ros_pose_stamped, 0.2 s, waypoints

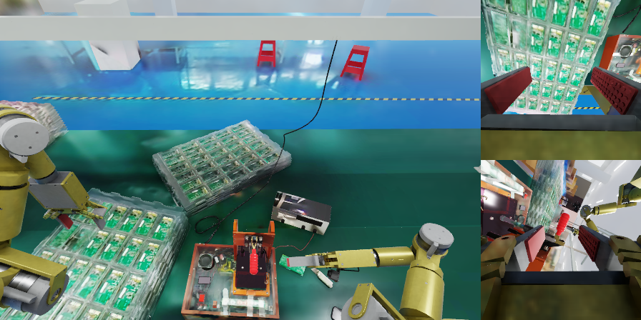R 330 -144 312, -2 100 -9, -38 8 92, 53. L 406 435 360, -2 0 -100, 0 -100 0, 83. Base. Camera 59 -1 941, 74 0 -68, 1 -100 0
right_pose: {position: {x: 0.3302, y: -0.1436, z: 0.3122}, orientation: {x: -0.151, y: 0.724, z: 0.661, w: 0.124}}
right_gripper: {position: 0.0532}
left_pose: {position: {x: 0.4056, y: 0.4347, z: 0.3598}, orientation: {x: -1.000, y: -0.001, z: 0.008, w: 0.002}}
left_gripper: {position: 0.0830}
base: {forward: 0.0000, left: 0.0000, turn_left: 0.000}

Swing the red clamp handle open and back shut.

right_pose: {position: {x: 0.3243, y: -0.1254, z: 0.3084}, orientation: {x: -0.088, y: 0.707, z: 0.694, w: 0.105}}
right_gripper: {position: 0.0550}
left_pose: {position: {x: 0.4055, y: 0.4349, z: 0.3598}, orientation: {x: -1.000, y: -0.001, z: 0.008, w: 0.002}}
